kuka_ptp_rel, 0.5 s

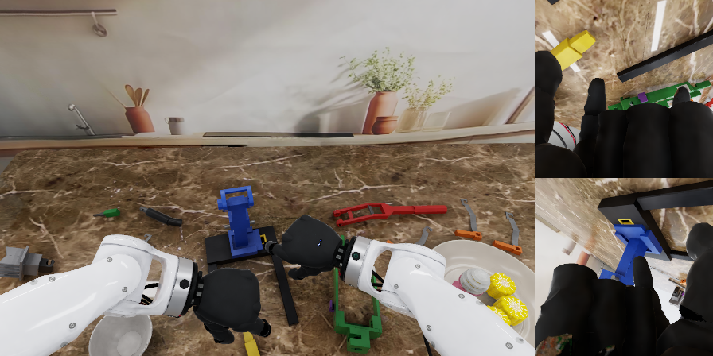R joints -73 -62 54 -79 -93 -30 -21, 468 -49 70, -2 49 -87, -71 -63 -33, 45, tips -7 -119 204, 8 -174 197, -25 -133 94, -8 -135 88, 8 -125 80. L joints 58 -49 -27 -91 79 -42 10, 335 31 56, -35 -11 -93, 36 -93 -2, 32, tips -12 128 201, -1 166 192, -23 131 94, -13 128 84, 4 124 76. Camera 160 -10 625, 69 0 -73, 0 -100 0

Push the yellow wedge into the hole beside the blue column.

R: PTP_REL {A1 2.80, A2 0.98, A3 -5.58, A4 -3.93, A5 -9.03, A6 0.62, A7 -1.83}
R: GRIP(41.0)
R: SET_thumb({thumb_x 1.5, thumb_y -1.4, thumb_z -0.5})
R: SET_index({index_x 1.1, index_y 1.9, index_z -0.9})
L: PTP_REL {A1 -1.05, A2 10.14, A3 -0.50, A4 -9.95, A5 -2.11, A6 0.51, A7 -10.99}
L: GRIP(40.8)
L: SET_thumb({thumb_x -3.2, thumb_y -3.3, thumb_z 1.1})
L: SET_index({index_x -2.2, index_y 3.5, index_z 1.8})
